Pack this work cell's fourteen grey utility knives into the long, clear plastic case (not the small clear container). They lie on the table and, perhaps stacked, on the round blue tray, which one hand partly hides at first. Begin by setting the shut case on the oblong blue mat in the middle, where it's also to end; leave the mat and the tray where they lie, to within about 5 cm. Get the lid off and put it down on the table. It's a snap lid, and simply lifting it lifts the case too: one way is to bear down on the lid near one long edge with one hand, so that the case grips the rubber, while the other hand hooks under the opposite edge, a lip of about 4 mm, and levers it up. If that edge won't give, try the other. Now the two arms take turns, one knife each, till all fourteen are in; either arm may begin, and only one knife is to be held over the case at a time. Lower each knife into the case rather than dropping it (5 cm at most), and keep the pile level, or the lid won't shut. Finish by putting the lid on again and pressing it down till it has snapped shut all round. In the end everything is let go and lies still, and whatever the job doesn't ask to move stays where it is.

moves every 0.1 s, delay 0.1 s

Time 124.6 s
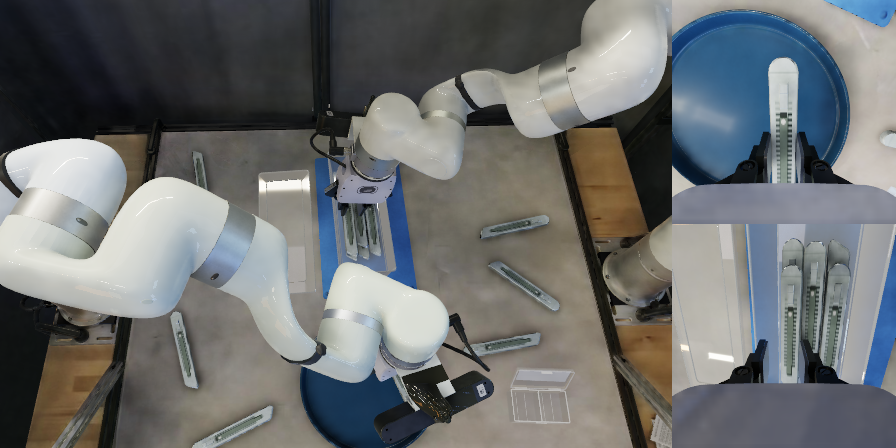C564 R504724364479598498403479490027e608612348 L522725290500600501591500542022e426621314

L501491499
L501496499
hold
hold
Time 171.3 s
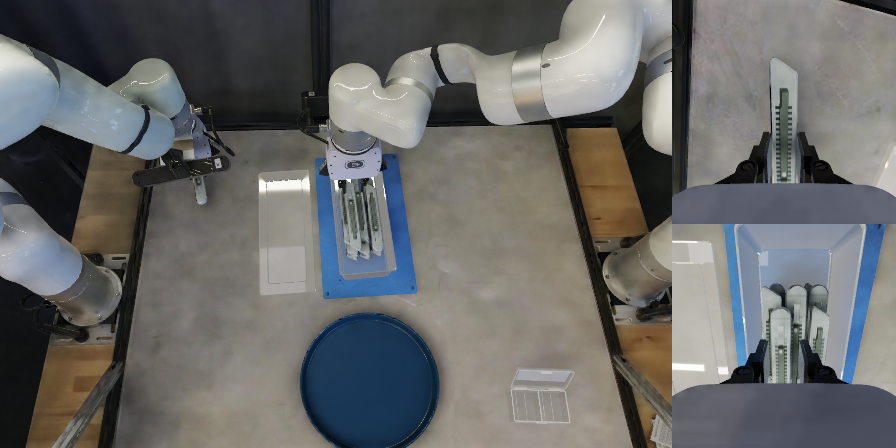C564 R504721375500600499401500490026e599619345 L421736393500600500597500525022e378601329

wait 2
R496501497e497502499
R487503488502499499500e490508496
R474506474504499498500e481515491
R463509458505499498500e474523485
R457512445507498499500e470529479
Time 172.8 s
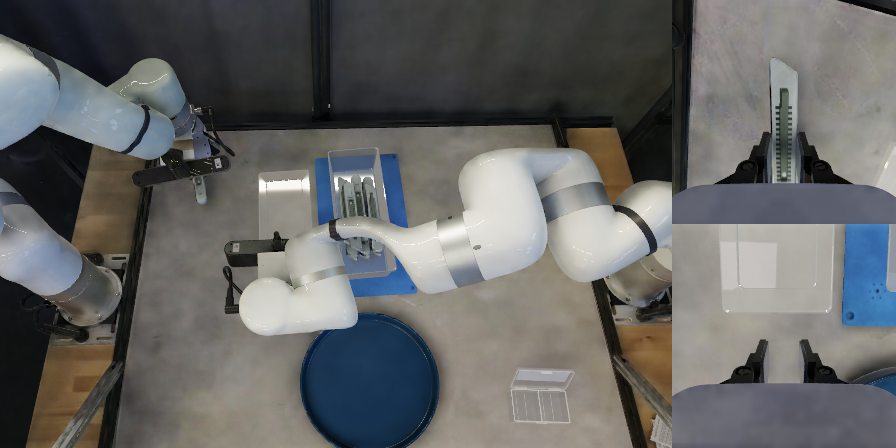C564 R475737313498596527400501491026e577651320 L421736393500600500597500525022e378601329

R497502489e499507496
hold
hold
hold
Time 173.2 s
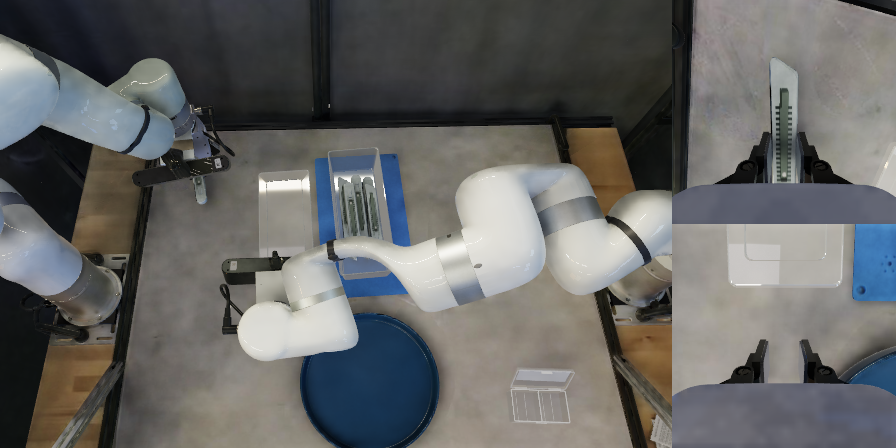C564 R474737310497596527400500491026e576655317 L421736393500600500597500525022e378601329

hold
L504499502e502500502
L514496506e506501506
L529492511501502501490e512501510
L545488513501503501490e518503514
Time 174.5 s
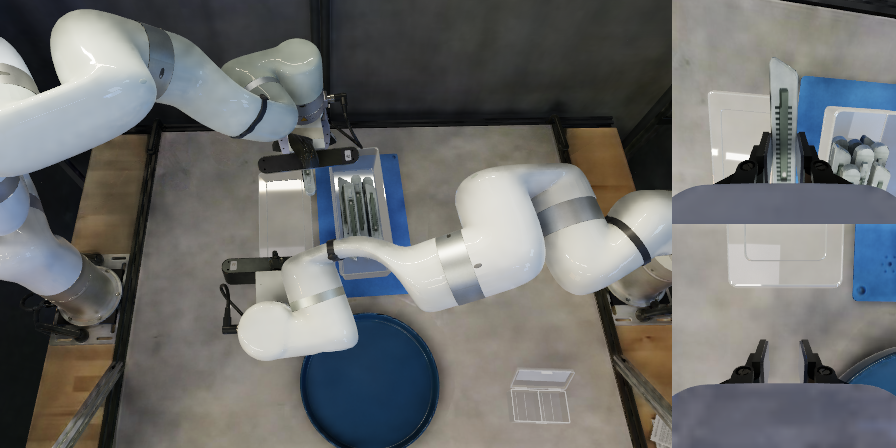C564 R474737310498596527400500491026e576655317 L484723390498600501599501516022e404608341

L566490461500504498490e530516498
L553492464500503499490e525514497
L538494470499503499490e519511496
L523497482e511507497
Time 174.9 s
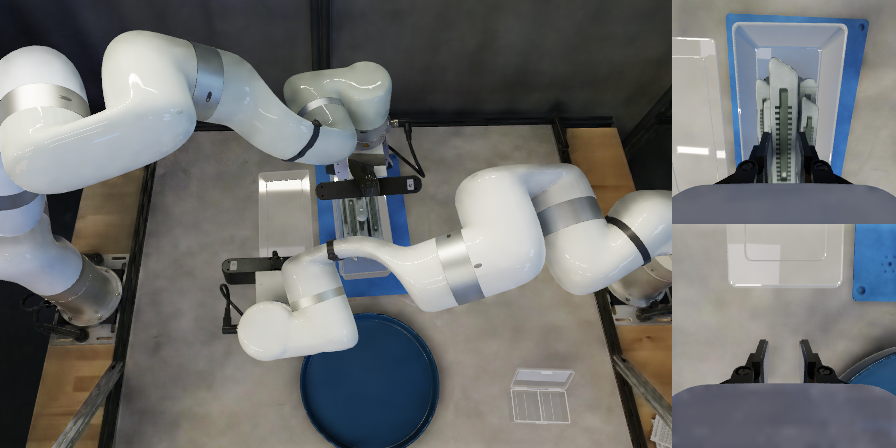C564 R474737310498596527400500491026e576655317 L510719373500600500599500510022e416614340

L508499494e504503499
hold
hold
hold
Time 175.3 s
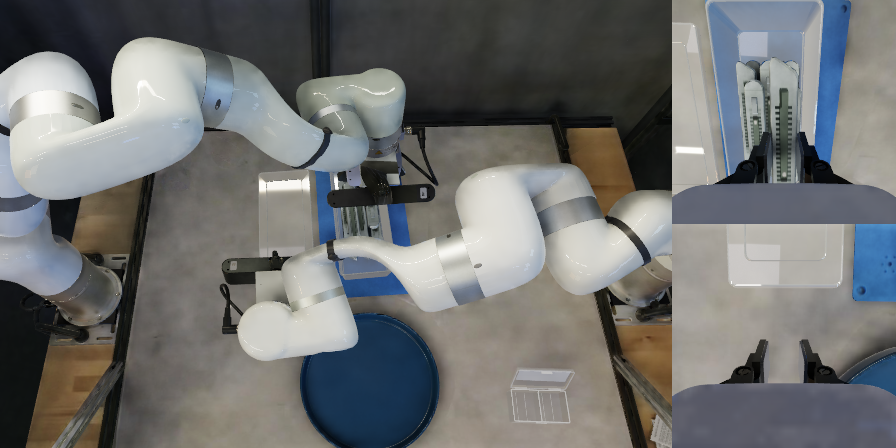C564 R474737310498596527400500491026e576655317 L512718372500600500600500510022e418615340

hold
L500505500
L500510500
L499513500
L499514500
L499513500
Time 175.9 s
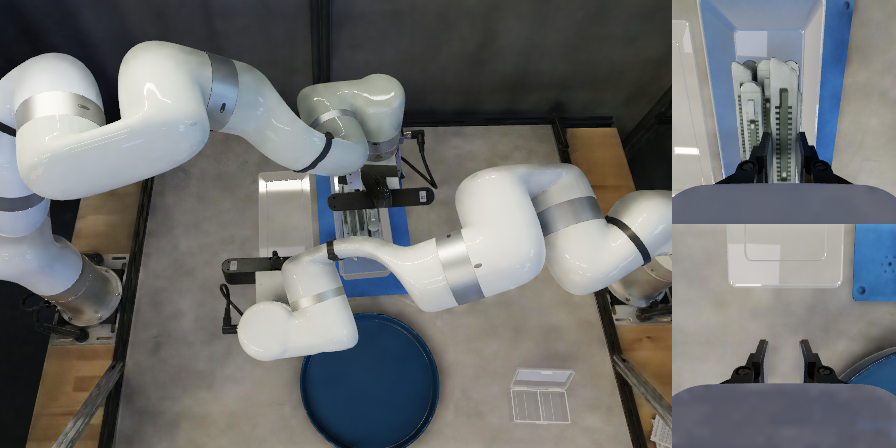C564 R474737310498596527400500491026e576655317 L513723372501600500600499510022e419616340

L499513500
L499513500
L499512500
L499508500
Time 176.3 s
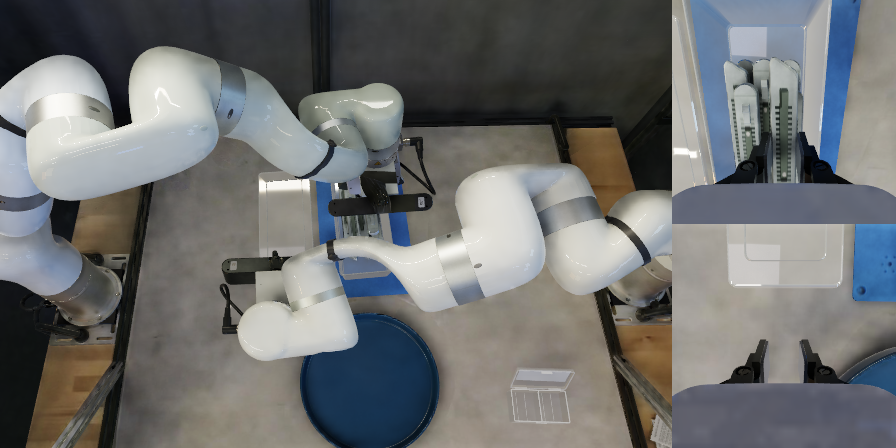C564 R474737310498596527400500491026e576655317 L513728372500600500600499510022e421617341

L499507500
L500508500
L499509500
L498505500500500501514
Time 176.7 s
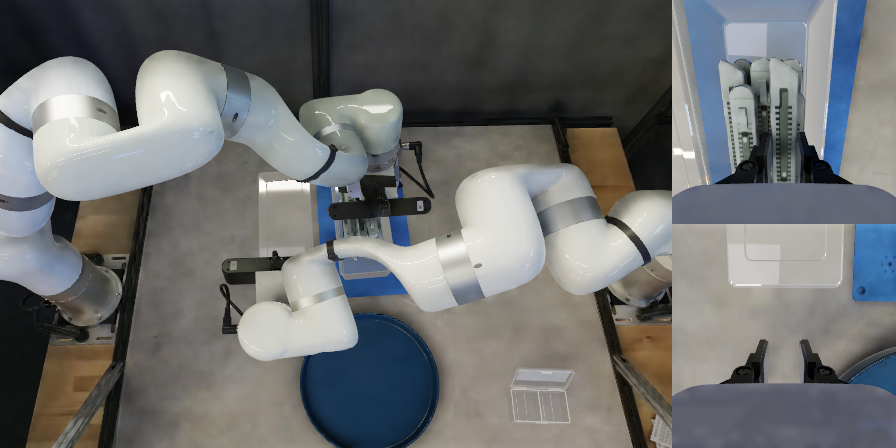C564 R474737310498596527400500491026e576655317 L513730372500600500600500510022e422618341

L498501500500500501505
hold
hold
L499496500
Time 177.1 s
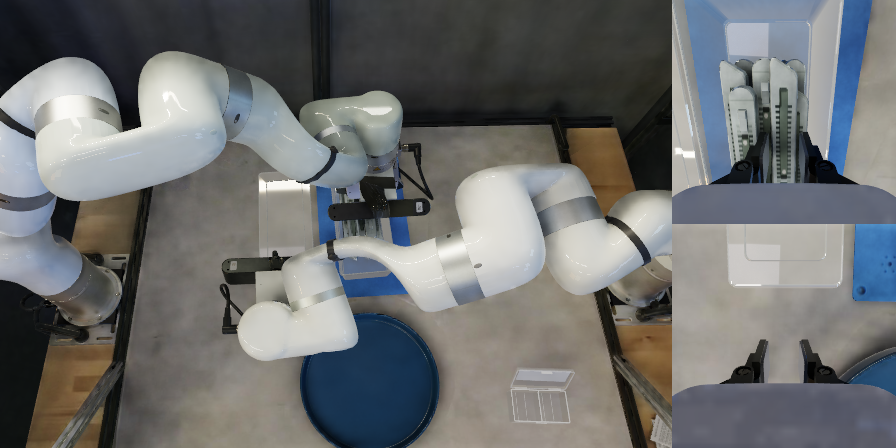C564 R474737310498596527400500491026e576655317 L512731372500600500600500510027e422618341

L499491500
L499488500
L500488500
L500489500
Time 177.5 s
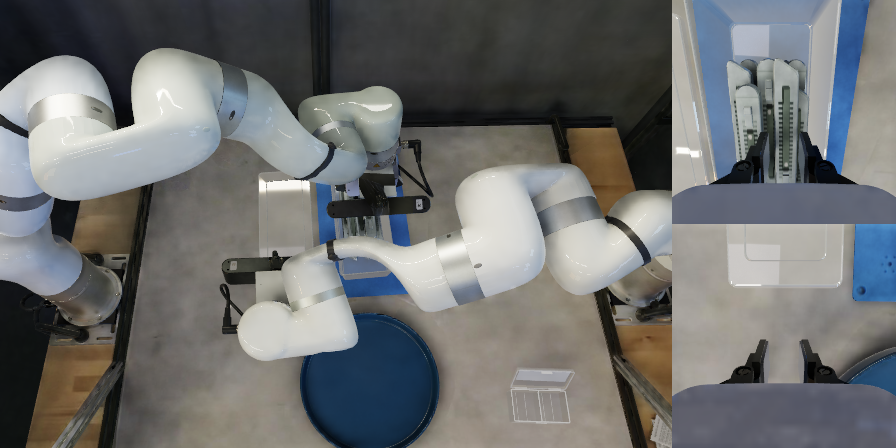C564 R474737310498596527400500491026e576655317 L511727372499600500600501510027e420617341

L500489500
L500493500
L500497500
hold
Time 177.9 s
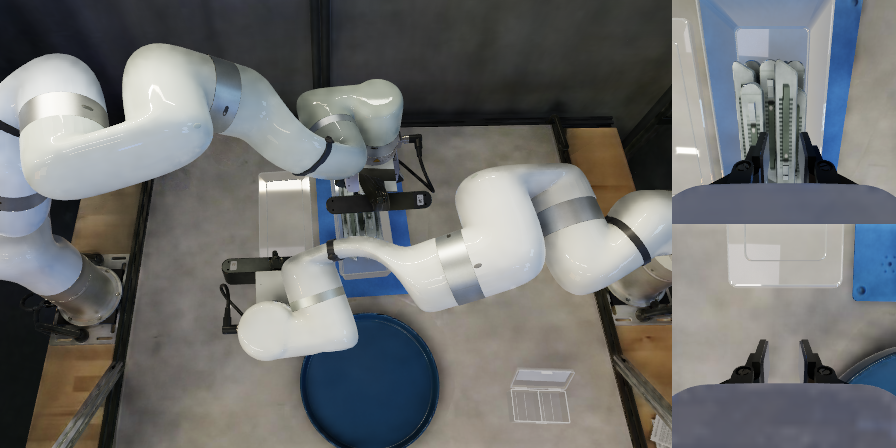C564 R474737310498596527400500491026e576655317 L512724372500600500600500510027e419616340

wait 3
L495500505e497498502
L483500519498500500500e492496506
L466500537496500501500e486493510
L450500550495499502500e480491513
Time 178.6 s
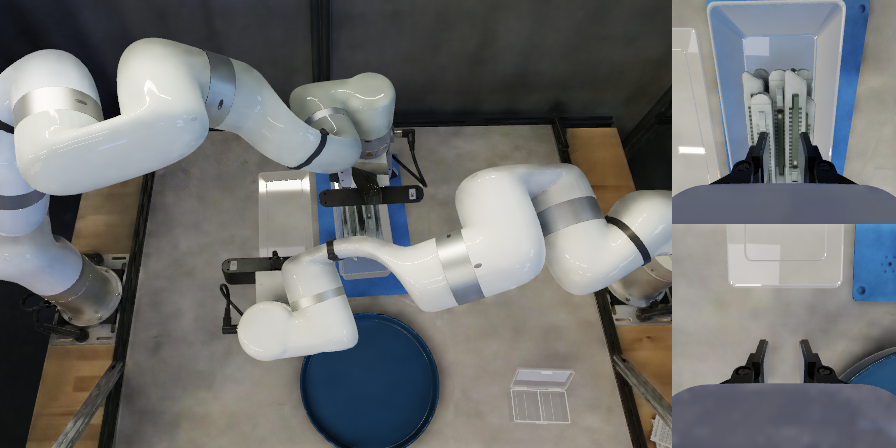C564 R474737310498596527400500491026e576655317 L507724376499600498600501508027e417615342

L439500553494499501500e475489514
L434500550493499500500e472489512
L434500543493498499500e473489509
L440500533494498498500e476491505
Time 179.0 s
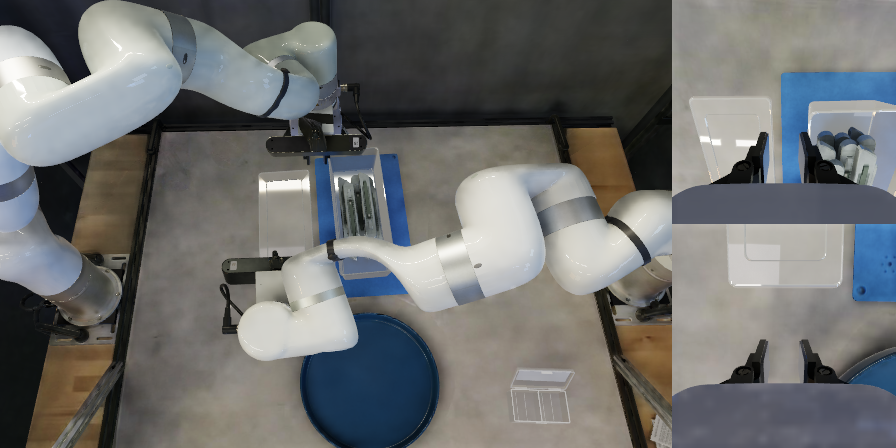C564 R474737310498596527400500491026e576655317 L482724397499599489600502507027e407611347

L452500523495499498500e480493502
L470500512497499499500e488496501
L488500505e495498500
hold
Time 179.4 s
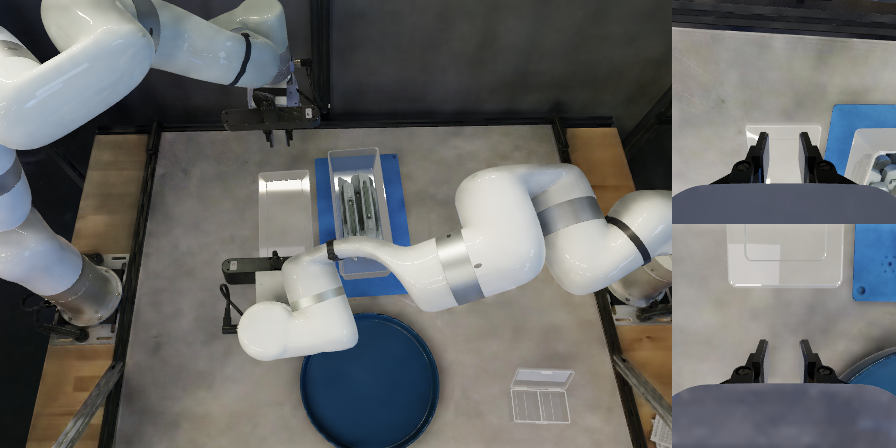C564 R474737310498596527400500491026e576655317 L466724405501599483600500508027e401608348

hold
hold
hold
R500502504498500500474 L500505499502500500473
R500503507495500500474 L500511499503500500473
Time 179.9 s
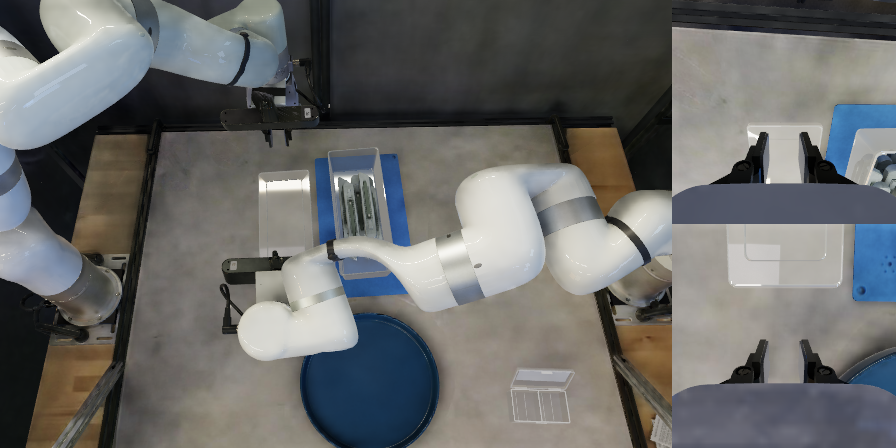C564 R474737310497596526400500491021e576654318 L466725405502599484600500508023e401608348

R501503510494500499484 L499514497503500501483
R501503509494500499500 L499515498503500501500
R501503507494500499500 L499515498503501501500
R501503508494501499500 L498515498503500501500
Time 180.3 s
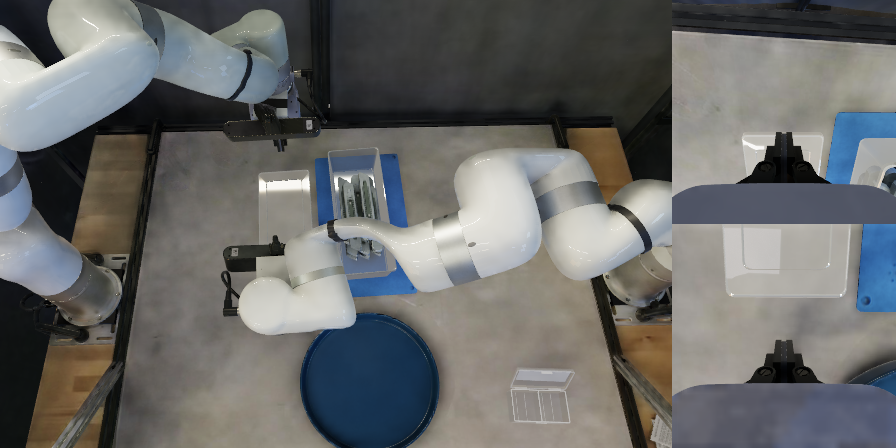C564 R474739314498598518400500491000e576652322 L466730405501599489600500508000e402609348

R500503508494501500500 L499514498503500500500
R500503508494500500500 L499515498503500501500
R501504508494500499500 L498515498503500501500
R501504508494500499500 L499515498503500501500
